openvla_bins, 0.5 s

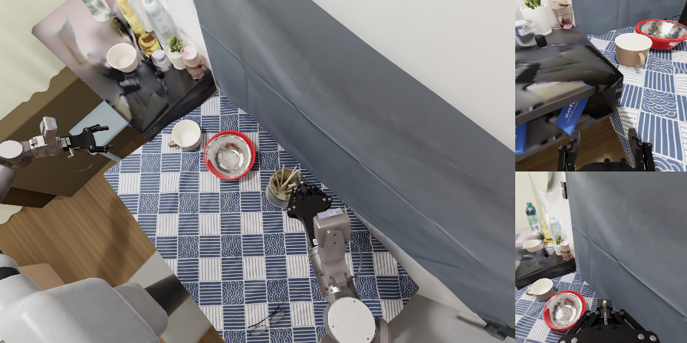R 89 22 537, -21 -83 52, 97 -23 4, 3. L -546 -124 937, 84 -24 48, 38 90 -22, 69. Camera 997, 0 -23 -97

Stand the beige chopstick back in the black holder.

129 128 128 128 128 128 0 131 102 188 124 120 144 255
